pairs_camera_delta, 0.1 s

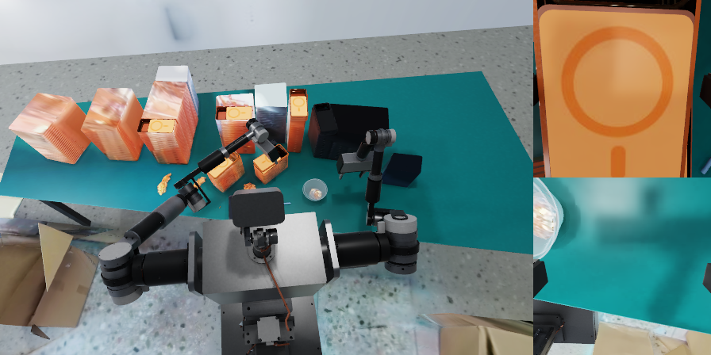R 367 -5 1340, 0 46 89, 100 -9 4, 82. L 18 -100 1473, 26 38 89, 60 66 -45, 82. Camera 1401, -2 -46 -89

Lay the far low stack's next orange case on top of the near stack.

R: position x=-2 y=+2 z=+0 | L: position x=-1 y=-4 z=-1 rotation rx=-1.9 ry=+1.3 rz=-1.3 grip=+1
